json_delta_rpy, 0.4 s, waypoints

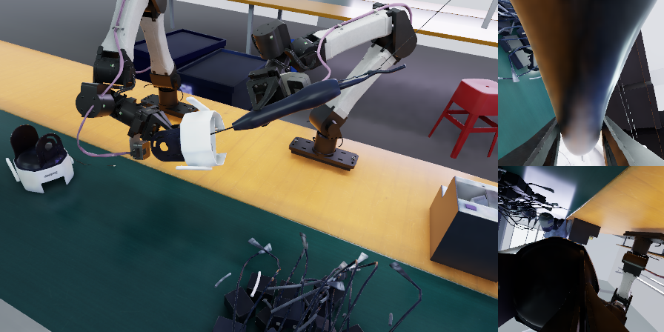R 320 -16 152, -14 94 -32, -92 -24 -30, 3. L 290 185 258, 95 20 -25, 31 -34 89, 35. Camera 881 421 580, -75 -32 -58, -44 90 7

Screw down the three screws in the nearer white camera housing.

{"right": {"position": {"x": -4.0, "y": 3.4, "z": 3.2}, "rotation": {"roll": 0.8, "pitch": -0.3, "yaw": 1.2}, "grip": 0.00}, "left": {"position": {"x": 2.0, "y": -11.5, "z": 0.9}, "rotation": {"roll": -1.8, "pitch": -0.1, "yaw": -2.3}, "grip": 0.00}}
